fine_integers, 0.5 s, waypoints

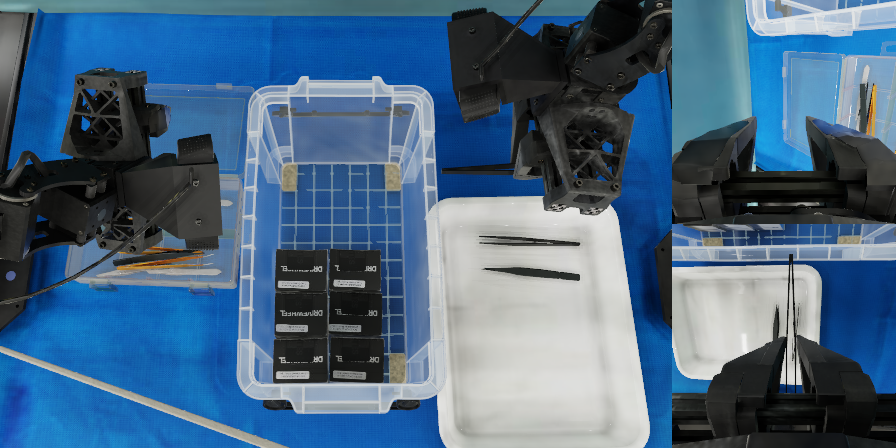R 64 -159 225, -11 21 -97, 99 2 -11, 8. L 97 169 203, 62 -27 -74, -76 1 -64, 41. Camera -163 -2 766, 30 2 -95, 2 -100 -1
6399,-15946,22531,-20495,-20681,-975,785,9750,16855,20265,-17875,19907,-9423,4067

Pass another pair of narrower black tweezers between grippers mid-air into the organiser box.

13678,-7002,25791,-20430,-20141,-70,0,10685,9105,24884,-13750,16853,-12616,4188
